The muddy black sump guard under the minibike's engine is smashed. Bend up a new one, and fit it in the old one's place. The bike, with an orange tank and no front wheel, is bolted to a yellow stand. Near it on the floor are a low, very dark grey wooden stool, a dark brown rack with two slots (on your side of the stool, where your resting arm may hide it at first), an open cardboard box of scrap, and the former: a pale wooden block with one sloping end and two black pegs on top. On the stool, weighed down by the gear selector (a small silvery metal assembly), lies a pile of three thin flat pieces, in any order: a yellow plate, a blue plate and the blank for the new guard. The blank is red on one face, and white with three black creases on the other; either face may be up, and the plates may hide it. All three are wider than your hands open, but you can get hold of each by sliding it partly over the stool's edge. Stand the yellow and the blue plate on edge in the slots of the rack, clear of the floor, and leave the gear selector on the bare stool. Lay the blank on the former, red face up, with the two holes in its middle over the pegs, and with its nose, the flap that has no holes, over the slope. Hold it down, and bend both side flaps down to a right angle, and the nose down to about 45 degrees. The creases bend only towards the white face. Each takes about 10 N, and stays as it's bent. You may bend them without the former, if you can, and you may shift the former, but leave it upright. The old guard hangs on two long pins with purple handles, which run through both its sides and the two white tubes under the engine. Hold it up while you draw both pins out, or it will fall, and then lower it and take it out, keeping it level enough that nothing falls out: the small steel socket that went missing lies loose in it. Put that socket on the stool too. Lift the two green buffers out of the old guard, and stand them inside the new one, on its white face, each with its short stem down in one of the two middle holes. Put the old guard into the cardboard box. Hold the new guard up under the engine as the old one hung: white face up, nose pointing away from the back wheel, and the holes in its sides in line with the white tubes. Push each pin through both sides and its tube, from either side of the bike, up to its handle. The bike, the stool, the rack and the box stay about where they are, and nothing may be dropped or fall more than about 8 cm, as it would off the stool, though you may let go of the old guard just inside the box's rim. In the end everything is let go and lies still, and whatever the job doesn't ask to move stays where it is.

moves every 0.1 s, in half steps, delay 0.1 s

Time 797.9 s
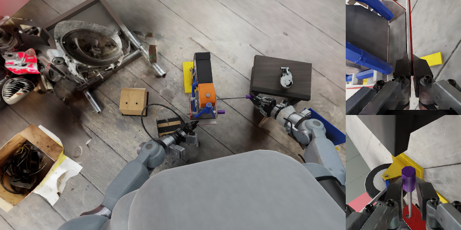C576 R592765339444552564504579439017e620677213 L529769309563556554504568427004e432695200

R503496505
R501496504
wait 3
R497496504490504500490 L500502502502500500496
R493496505478506500490 L500502502504500501496
R493492505486502499490e530476512
R496494501e525480509
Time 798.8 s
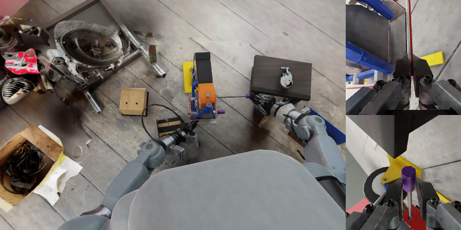C576 R592765340446558561502574432017e621676214 L529769309563555555503569428004e432695200

R498504491
R498506491
hold
hold
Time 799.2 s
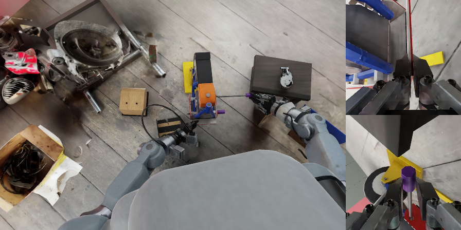C576 R591764340446558560503573432017e624674215 L529769309563555555503569428004e432695200

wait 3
R499502496500498502490
R499504496
Re520484512
Re520484512
R494500497
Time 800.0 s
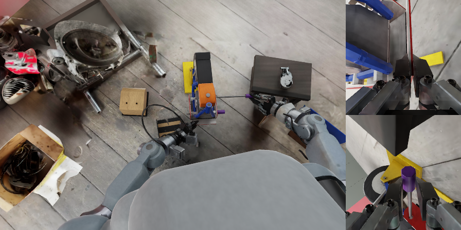C576 R591765340445558560502573432017e625673216 L529769309563555555503569428004e432695200

R487502495
R484500499e518482512
R482500499e524478515
R483502495
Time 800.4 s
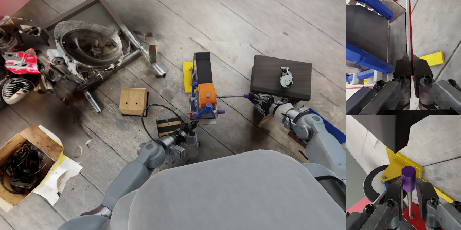C576 R590765340445558560502573432017e627671217 L529769309563555555503569428004e432695200

R480500496
R484498499
R482500499e514488511
R482500499e516486513
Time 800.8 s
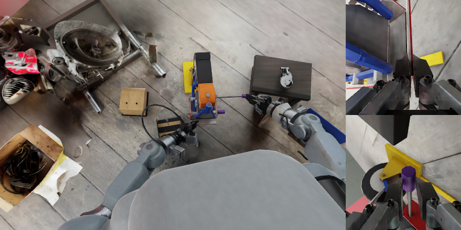C576 R587765339445558560502573432017e629669218 L529769309563555555503569428004e432695200

R482500499
R482498499
R484498501
R482498500
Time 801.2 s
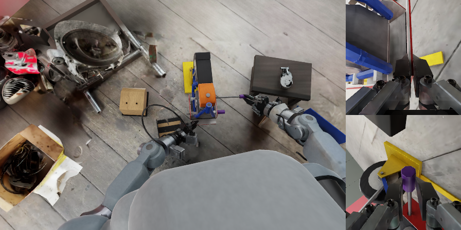C576 R584765339445558560502573432017e631667219 L529769309563555555503569428004e432695200

R482500499e507494507
R482498500e508494510
R484498501
R482498500
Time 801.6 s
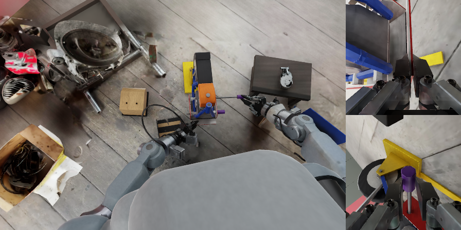C576 R581765338445558560502573432017e631667220 L529769309563555555503569428004e432695200

R484498501
R482498500
R481498502
R481498502
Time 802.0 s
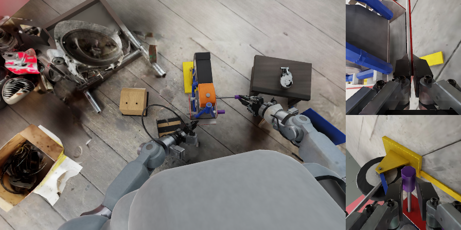C576 R578765338445558560502573432017e631667220 L529769309563555555503569428004e432695200

R481498502
R482498500
R482498500
R487498502
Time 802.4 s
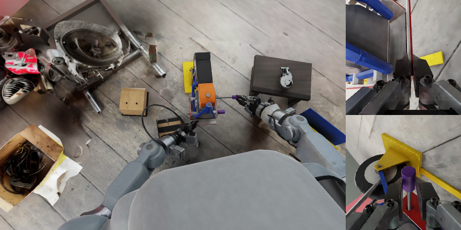C576 R575765338445558560502573432017e630668219 L529769309563555555503569428004e432695200

R493498503
R496498501500500502515
R496498501500500502515
R498498502500500500513
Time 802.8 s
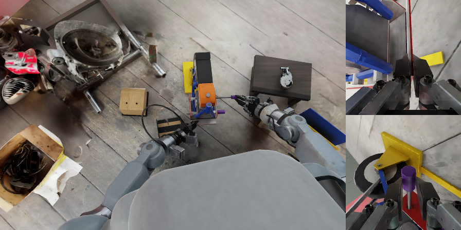C576 R574765338445558560502573431022e630669219 L529769309563555555503569428004e432695200

hold
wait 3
R506502501
R512502500
R516502501
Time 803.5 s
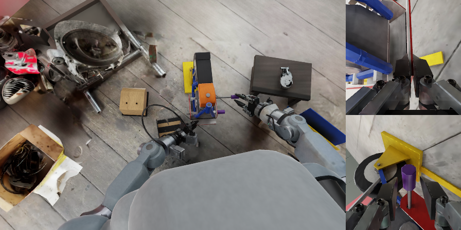C576 R574765338445558560502573431030e630669219 L529769309563555555503569428004e432695200

R518502501
R518502501
R520502502e510490510
R516502503e510490510
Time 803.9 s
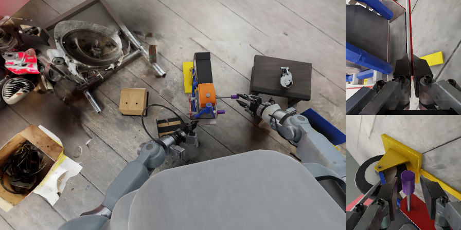C576 R577765339445558560502573432030e630668220 L529769309563555555503569428004e432695200

R512504500
R512502500
R516502501
R518502501
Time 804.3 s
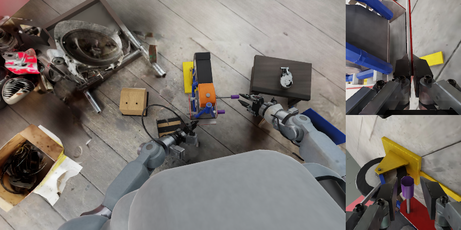C576 R579766338445558560502573431030e632667221 L529769309563555555503569428004e432695200

R518502503
R520500504
R514500503
R508500502
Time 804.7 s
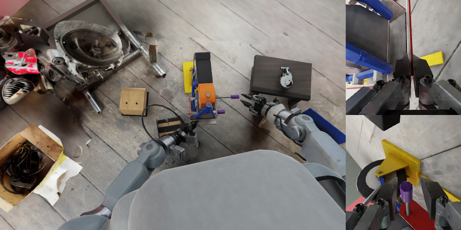C576 R582766339445558560502573431030e632666221 L529769309563555555503569428004e432695200

R504500501
hold
hold
R502498502500500500470
R502498502500500500470
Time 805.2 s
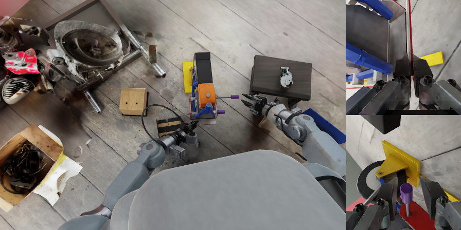C576 R583766339445558560502573431025e632666222 L529769309563555555503569428004e432695200

R502498502500500500480
hold
hold
hold
